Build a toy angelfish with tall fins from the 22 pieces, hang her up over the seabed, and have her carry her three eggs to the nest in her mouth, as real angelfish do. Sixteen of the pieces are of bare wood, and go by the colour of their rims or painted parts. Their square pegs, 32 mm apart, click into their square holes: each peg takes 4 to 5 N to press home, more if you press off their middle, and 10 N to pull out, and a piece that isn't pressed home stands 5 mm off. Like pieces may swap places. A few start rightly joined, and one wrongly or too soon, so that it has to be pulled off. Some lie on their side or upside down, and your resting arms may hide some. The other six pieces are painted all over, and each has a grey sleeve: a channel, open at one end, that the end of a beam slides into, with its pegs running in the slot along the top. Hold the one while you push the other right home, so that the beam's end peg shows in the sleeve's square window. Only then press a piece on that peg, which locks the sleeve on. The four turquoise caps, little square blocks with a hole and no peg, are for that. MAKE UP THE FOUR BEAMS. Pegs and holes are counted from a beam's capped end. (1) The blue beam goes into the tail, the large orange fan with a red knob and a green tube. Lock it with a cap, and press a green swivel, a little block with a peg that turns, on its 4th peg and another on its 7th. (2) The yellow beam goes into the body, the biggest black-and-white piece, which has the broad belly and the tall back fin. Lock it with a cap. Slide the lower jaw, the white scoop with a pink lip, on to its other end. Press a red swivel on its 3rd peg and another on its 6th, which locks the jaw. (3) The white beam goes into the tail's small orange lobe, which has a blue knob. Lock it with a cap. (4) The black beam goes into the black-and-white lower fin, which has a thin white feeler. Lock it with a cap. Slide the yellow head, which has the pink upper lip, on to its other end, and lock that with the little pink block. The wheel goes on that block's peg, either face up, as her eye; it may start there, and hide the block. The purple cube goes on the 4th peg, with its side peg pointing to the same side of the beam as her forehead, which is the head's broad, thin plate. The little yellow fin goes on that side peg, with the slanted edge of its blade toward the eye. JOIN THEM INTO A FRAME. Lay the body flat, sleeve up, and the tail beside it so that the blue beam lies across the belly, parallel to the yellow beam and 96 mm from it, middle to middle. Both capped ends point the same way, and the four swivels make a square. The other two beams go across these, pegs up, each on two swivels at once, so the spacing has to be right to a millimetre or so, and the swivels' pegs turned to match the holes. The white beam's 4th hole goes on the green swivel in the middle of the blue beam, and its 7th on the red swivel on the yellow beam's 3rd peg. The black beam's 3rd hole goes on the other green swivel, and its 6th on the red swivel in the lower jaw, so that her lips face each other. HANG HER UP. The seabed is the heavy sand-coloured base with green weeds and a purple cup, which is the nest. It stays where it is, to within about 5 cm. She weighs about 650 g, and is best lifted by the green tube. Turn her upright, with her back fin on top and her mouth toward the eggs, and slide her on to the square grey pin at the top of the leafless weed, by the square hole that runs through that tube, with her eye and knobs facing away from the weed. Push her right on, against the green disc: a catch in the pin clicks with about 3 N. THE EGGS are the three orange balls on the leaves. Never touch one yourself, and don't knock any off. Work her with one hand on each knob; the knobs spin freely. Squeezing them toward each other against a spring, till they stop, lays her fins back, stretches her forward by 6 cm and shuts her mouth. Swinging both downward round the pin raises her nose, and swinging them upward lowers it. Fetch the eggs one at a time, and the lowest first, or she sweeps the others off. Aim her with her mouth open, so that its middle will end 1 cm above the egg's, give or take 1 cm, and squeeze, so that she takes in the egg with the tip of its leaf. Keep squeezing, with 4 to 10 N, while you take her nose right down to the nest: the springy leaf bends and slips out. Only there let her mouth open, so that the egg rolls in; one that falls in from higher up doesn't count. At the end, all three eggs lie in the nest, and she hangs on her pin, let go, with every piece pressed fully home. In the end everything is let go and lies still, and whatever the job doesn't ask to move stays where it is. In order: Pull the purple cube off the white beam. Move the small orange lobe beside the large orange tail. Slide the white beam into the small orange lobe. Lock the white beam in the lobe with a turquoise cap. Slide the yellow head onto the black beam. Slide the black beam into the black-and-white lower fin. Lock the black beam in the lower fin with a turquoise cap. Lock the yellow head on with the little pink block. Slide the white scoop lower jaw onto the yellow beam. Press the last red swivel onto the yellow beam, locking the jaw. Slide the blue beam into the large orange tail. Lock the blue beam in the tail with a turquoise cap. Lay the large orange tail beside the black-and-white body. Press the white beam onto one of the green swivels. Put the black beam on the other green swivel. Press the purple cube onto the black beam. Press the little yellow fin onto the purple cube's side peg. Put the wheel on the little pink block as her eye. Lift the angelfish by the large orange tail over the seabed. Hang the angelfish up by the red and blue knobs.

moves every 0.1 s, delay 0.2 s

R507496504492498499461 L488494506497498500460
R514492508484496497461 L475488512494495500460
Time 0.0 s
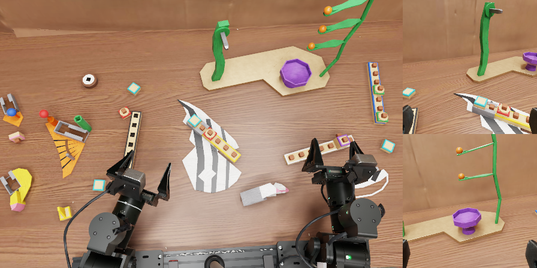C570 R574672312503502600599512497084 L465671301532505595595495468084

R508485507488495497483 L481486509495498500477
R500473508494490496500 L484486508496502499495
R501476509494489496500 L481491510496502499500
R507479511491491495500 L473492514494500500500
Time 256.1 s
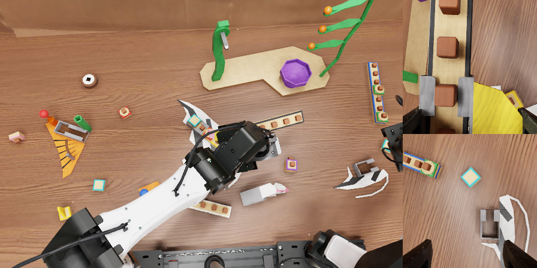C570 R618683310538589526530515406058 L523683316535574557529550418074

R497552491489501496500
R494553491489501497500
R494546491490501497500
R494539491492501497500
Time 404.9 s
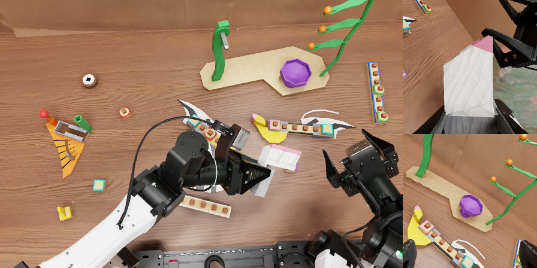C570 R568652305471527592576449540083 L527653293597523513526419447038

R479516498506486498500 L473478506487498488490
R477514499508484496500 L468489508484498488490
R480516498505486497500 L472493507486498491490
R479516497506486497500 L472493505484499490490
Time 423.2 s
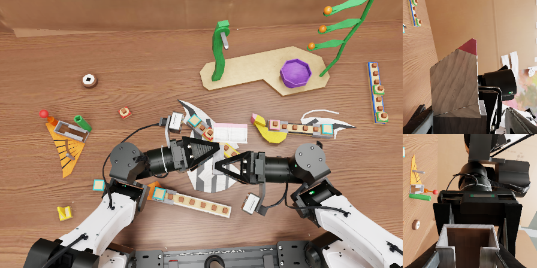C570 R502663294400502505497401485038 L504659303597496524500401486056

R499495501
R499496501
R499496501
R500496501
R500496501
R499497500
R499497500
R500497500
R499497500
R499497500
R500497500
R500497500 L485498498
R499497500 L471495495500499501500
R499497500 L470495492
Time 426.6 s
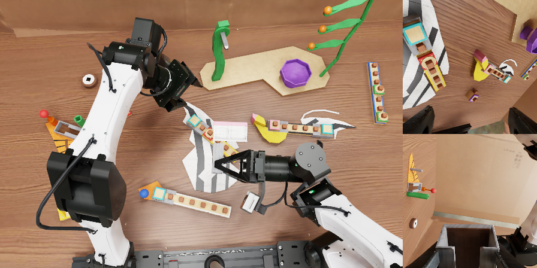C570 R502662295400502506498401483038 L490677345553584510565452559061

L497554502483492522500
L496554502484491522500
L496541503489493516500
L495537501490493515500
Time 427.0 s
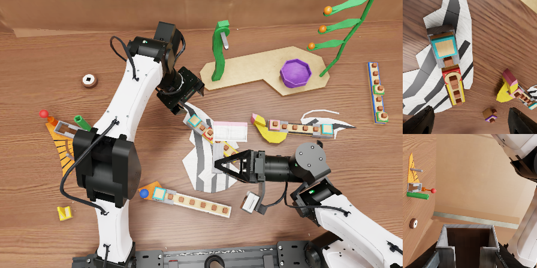C570 R502662295400502505498401483038 L490691345535594497569476569061

L496533501490494514500
L498535500489494514500
L499532499491495511500
L499529499494496508500
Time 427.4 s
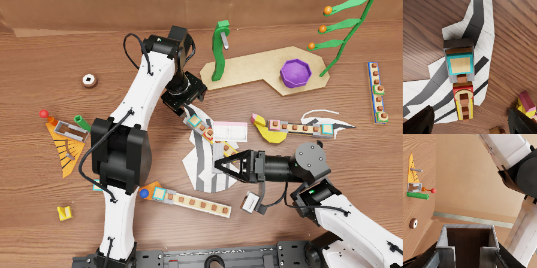C570 R502662295400502505498401483038 L489700345523597488567493574061

L498524499496497506500
L499523499496498505500
L500522498496498505500
L500523498496498504500
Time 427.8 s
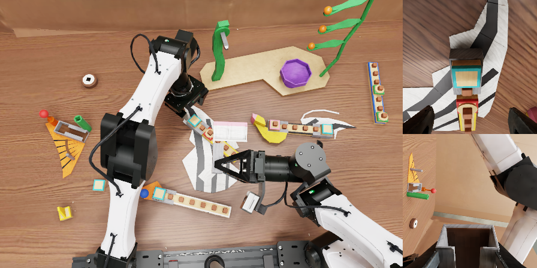C570 R502662295400502505498401483038 L488703345520597486566498575061

L501522499497498503500
L500523498497499503500
L500526497497499503500
L499527494496499503500
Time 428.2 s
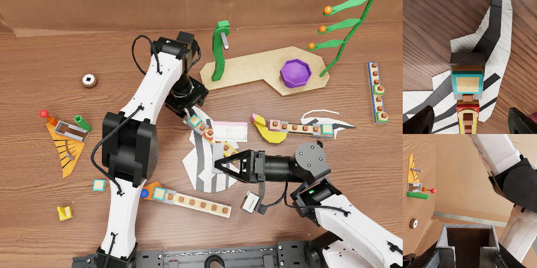C570 R502662295400502505498401483038 L489704346520597487566497575061

L499525492495499504500
L499521493495499504500
L499520494495499503500
L499520494495499503500
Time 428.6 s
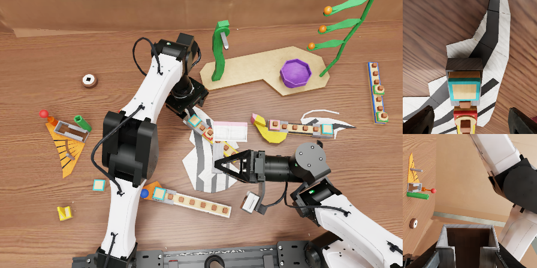C570 R502662295400502505498401483038 L489707346519597487566497575061

L499519494495499503500
L499519494496499503500
L500519495496499503500
L499519494495499503500
L499518494495499503500
L500518495496499503500
L500518496496499503500
L500518495496499503500
L500518495496499503500
L500518495496499503500
L499518495496499503500
L499518495496499503500
L499518494496499503500
L499518494496499503500
L499518494496499503500
L499518494496499503500
L499518494496499503500
L500515494496499503500
L500511496497499502500
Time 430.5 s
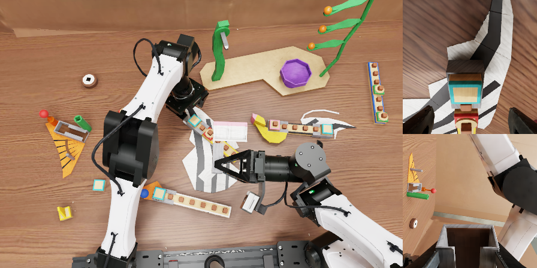C570 R502662295400502505498401483038 L488709345518597485566499575061

L500506498
L499503499
L499503499
L499502499
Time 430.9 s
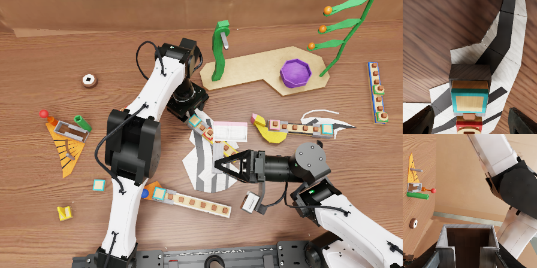C570 R502662295400502505498401483038 L489711344517597484565501576061

hold
hold
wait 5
L500508500
L501514500501500499500
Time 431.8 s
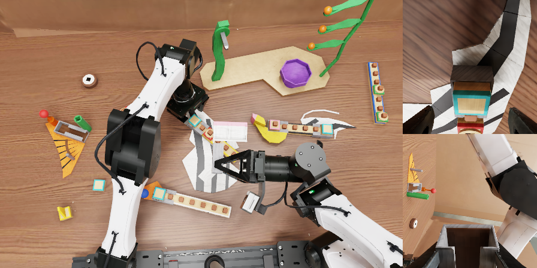C570 R502662295400502505498401483038 L488712344517597484565502576061

L501516498
L500513496500501499500
L501507498
L501505498
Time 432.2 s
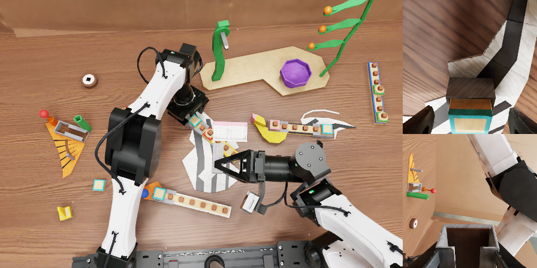C570 R502662295400502505498401483038 L488717344517597484565501576061

L502504500
L502505500
L501504500
L501505499
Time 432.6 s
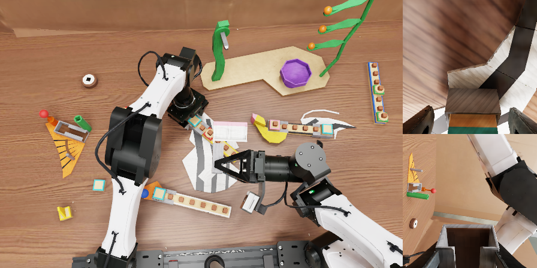C570 R502662295400502505498401483038 L488719344518597485565500576061

L501506499
L501505498
L501504499
L501504499
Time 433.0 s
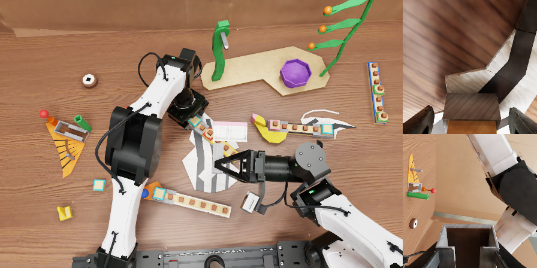C570 R502662295400502505498401483038 L489720344518597485565500576061

L501503499
L501503499
L501502499
L501502499
L501502499
L501502499
L501502499
L501502499
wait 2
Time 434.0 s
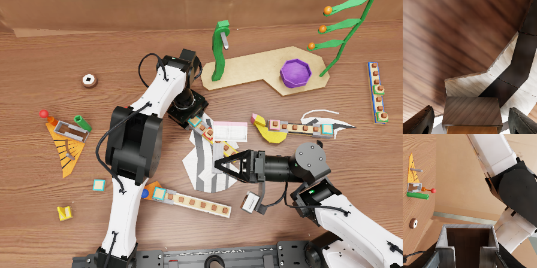C570 R502662295400502505498401483038 L488721344518597485565500576061

L501500500500501499460
L501500500500501499460
L501500500500500499460
L500500500500500500463
